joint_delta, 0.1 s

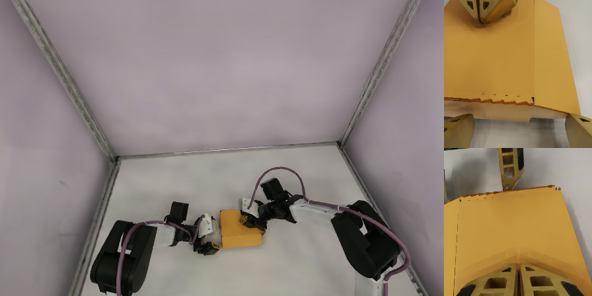R joints 27 113 65 -10 -38 -46, 347 -15 53, 9 74 -66, 99 -12 1, 0. L joints -15 111 47 2 54 56, 306 82 26, 5 -86 -51, -100 -6 2, 66. Camera -41 63 884, 68 -2 -73, -7 -100 -3

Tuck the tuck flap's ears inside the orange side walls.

R501506499485506497500 L502482494495503495501
